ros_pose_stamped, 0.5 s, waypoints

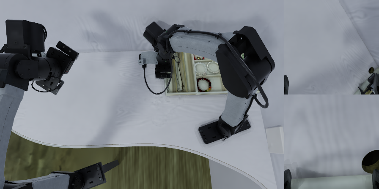R 337 -165 25, 7 6 -100, 95 -31 5, 97. L 348 168 240, 39 -16 -91, 52 -77 36, 98. Camera 32 -5 749, 28 -5 -96, -33 -94 -5
right_pose: {position: {x: 0.3369, y: -0.1647, z: 0.0250}, orientation: {x: -0.808, y: -0.587, z: -0.048, w: 0.004}}
right_gripper: {position: 0.0973}
left_pose: {position: {x: 0.3482, y: 0.1675, z: 0.2399}, orientation: {x: 0.927, y: 0.306, z: 0.166, w: 0.140}}
left_gripper: {position: 0.0978}

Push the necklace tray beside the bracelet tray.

right_pose: {position: {x: 0.3369, y: -0.1647, z: 0.0650}, orientation: {x: -0.818, y: -0.575, z: -0.021, w: -0.025}}
right_gripper: {position: 0.0980}
left_pose: {position: {x: 0.3481, y: 0.1672, z: 0.2404}, orientation: {x: 0.928, y: 0.303, z: 0.167, w: 0.142}}
left_gripper: {position: 0.0982}
